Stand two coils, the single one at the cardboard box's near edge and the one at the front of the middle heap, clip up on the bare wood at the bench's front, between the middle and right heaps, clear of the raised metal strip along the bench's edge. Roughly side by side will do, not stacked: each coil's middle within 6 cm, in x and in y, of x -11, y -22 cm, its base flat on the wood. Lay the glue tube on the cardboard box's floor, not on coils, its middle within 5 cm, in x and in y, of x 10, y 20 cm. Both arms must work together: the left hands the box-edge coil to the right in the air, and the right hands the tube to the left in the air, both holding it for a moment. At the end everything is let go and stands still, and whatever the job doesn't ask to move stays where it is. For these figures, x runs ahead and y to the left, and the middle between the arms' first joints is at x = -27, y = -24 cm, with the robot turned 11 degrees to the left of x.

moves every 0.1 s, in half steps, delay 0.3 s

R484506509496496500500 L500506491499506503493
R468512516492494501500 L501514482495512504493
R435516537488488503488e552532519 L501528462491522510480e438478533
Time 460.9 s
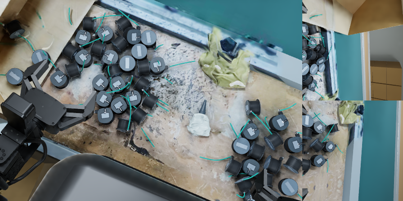C581 R570695246522561576596500473107e532629128 L467693295551528581585500447107e404633188

R413524551482482504488e562552538 L502536449489530514483e425472544
R396526563479476502481 L507544436486538517471
R394524568479478502488 L505548432485540515479
R398522566482478504485 L505540441487536515473
R406520565483480505490e512566602 L501540447487532515483
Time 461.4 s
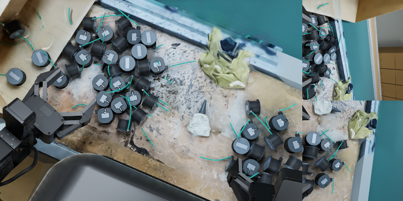C581 R556702251514572568598499482095e539637135 L468698287563537569574502432083e393629194

R425516552486486504489e509550590 L503528457491526510482
R442510547491488500493 L501522467493520509489
R460508528492492501494 L500518476494512507491
R474504520496494502500 L500508485497508503500
R490502511 L500504491
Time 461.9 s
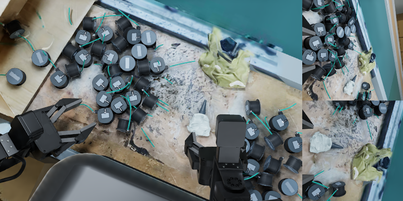C581 R533708264501583556600500498074e542652155 L470708274574550545551500414048e385625201

R495500504
hold
hold
hold
hold
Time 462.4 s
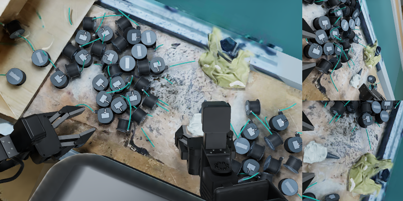C581 R529709267499585553600500502070e541655162 L470709271575553540547500412042e383624202

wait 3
R500512504 L506504499500486500500
R500524511497502499500 L513510499500470500500
R502530514 L519508494499462498500
R505528515497502499500 L520508496499462498500
R506530513e520508522 L521518498499466498500
R505528515498502501500e525508522 L520528500499468498500
R510524509 L516532506499482498500
R509514505 L515530509501494497500e501528528
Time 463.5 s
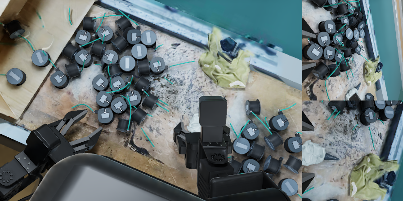C581 R528715270499586551600500501070e541656165 L472712271561554558569501427041e392627193

R507510501 L508524514e488524538
R505510502 L513514514
R504512500e525502507 L512504517
R504510498e529502507 L511502515
R509508500 L507502510e491508519
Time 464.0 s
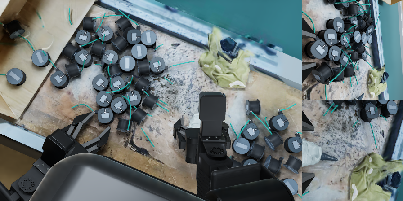C581 R529720272499586551600501500070e543657168 L475720271554554565576500436041e398632193

R503506501 L507502510e490508522
R503506501 L507502510
R504508498e520500506 L509502511
R504508500e525500507 L508502514
R508506499 L507500510
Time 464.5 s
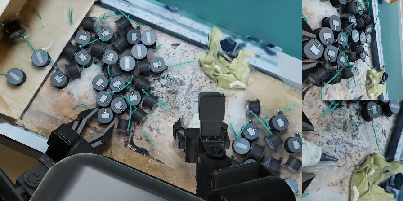C581 R529722272499586551600501500070e547657169 L477721274555553565576500435041e397635197

R504502500499500498493 L504498505499500498493
R504502500499500498493 L501500502499500498493e495502509
R503502501499500498486 L500498504500498500486
R502500499500500500486 L502498504500500500486
R502500499500500500486 L502498504502500499486
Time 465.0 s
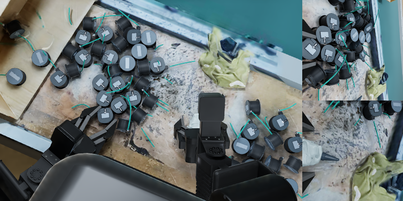C581 R529723272500586550600500500066e550657169 L478721275555553564576500435038e398636198

R502500499500500500486 L502498504502500499493
R502500499500500500486 L499500503500498500493
R502500499500500500493 L499500503500498500493
R502500499500500500493
R500500500500500500493
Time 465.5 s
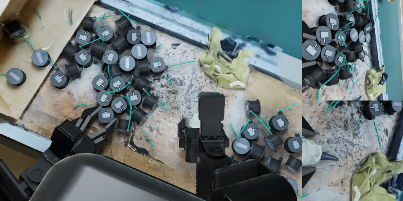C581 R529723272500586550600500500052e550657169 L478721275555553564576500435036e397636199

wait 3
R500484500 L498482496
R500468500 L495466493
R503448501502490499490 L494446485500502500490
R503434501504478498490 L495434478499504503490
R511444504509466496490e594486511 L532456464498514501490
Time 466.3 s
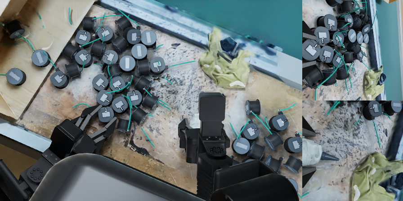C581 R529721272500587550600500501052e552657169 L479719276555553565577500436036e396635198

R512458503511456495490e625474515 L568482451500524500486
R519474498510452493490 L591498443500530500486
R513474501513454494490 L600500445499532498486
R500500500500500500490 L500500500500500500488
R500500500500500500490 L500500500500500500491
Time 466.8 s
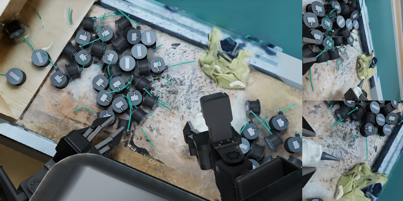C581 R530709271486584552596499528052e567654171 L487709267561553558569500427021e392631197

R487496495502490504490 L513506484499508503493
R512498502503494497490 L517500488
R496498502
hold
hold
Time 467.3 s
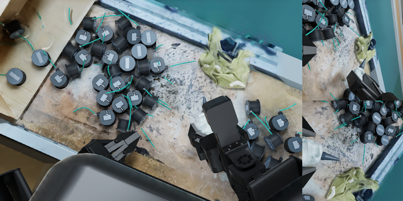C581 R531707270480583553592497539052e578649172 L495709263567553552562500422000e394633199

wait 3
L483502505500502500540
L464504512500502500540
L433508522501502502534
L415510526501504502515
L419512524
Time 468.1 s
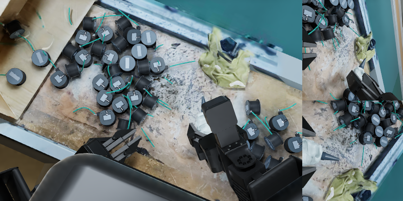C581 R531707271479582553592497540052e579649172 L493709264567553552562499421020e392633200

L430512520
L453508512
L468506507
L484502503
L492502501
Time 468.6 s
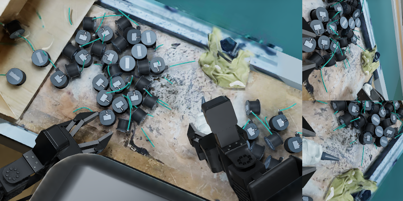C581 R531707271479582553592497540052e579649172 L478711269568553551560499420044e385627203

hold
hold
L503522503500506500500
L508538508500508500500
L508540514503508501500
L507522510
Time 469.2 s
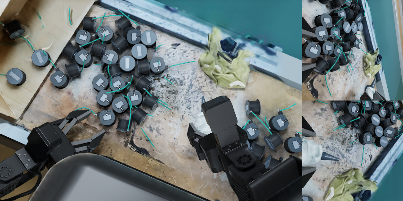C581 R531707271479582553592497540052e579649172 L474712270568553550559500420044e384626205

L511514510502502499496
L515512509
L516512511
L510508509
L509504507
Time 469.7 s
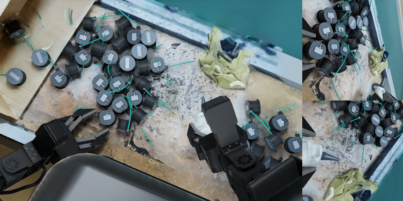C581 R531707271479582553592497540052e579649172 L476719272570553547556500417043e386632208

L512504508
L514504507
L513502510
L509502507
L506502504500502500460
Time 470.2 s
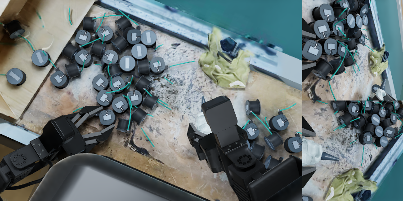C581 R531707271479582553592497540052e579649172 L478721274570553547556500417041e389634209

L503502501500502500460
L500500500500500500465
L500500500500500500465
L500500500500500500465
hold
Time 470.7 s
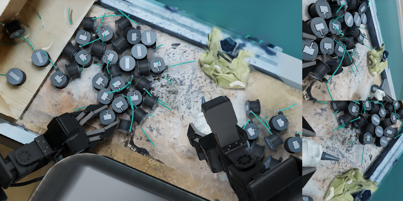C581 R531707271479582553592497540052e579649172 L480721275571553547555500417036e390636209

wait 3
R502498499501494497490 L497484497
R502496499501488497490 L494466496
R506490499505474498490 L492444492
R508486499509464496490 L494432485
R516486497508458494490 L531454467500504500490
R512484497508454494490 L566480452498506501490
R519484498510454493490 L592492445497506499490
R515486495510456493490 L603494446500506496490
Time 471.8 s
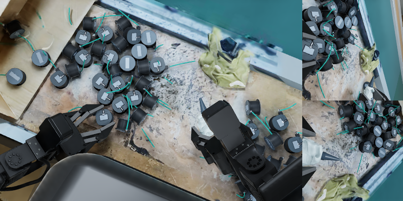C581 R531705270469580551581494559052e590642175 L480711273571553547555501416036e385630208

R518488496509456492490 L604498448500506496490
R515486495508454494490 L600502450499506498490
R517486499508456494490 L575518463
R519488498510456493490 L554536474501504497490
R516486497511456495490 L526544491
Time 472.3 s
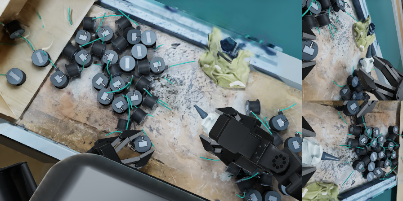C581 R533700268452578541548485586052e604629180 L502710258573554542549501413036e394636204

R519488498508458494490 L512538502
R515488500508462494490 L502530505
R514488503509464496490 L501522502
R512492502505472498490 L503510501
R509494505505480498490 L503502501
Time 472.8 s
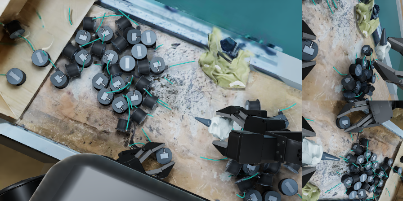C581 R536697267441577525508475597052e608623184 L511719254575553540547501412036e402643204

R502494504504486498490 L503500501500498500515
R501496502502492499490 L501500502500498500515
L501500502497500499512e496502511
Le496502511
hold
